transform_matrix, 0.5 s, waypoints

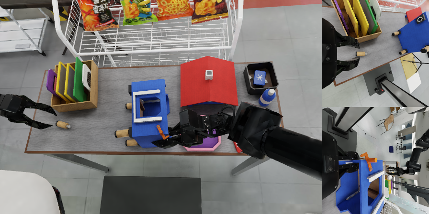R 317 -81 84, -6 88 -47, 100 7 0, 6. L 415 319 66, -4 -44 -89, -95 30 -11, 39. Camera 135 -192 839, 37 11 -92, 0 -99 -12
right matrix: -0.027 0.998 -0.061 0.317 0.473 0.067 0.879 -0.081 0.881 -0.005 -0.473 0.084; gripper: 0.006
left matrix: -0.313 -0.949 -0.040 0.415 -0.845 0.297 -0.445 0.319 0.434 -0.106 -0.895 0.066; gripper: 0.039

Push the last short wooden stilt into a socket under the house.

right matrix: -0.028 0.998 -0.063 0.317 0.472 0.068 0.879 -0.082 0.881 -0.005 -0.473 0.084; gripper: 0.000
left matrix: -0.308 -0.951 -0.037 0.413 -0.847 0.291 -0.445 0.311 0.434 -0.106 -0.895 0.019; gripper: 0.040
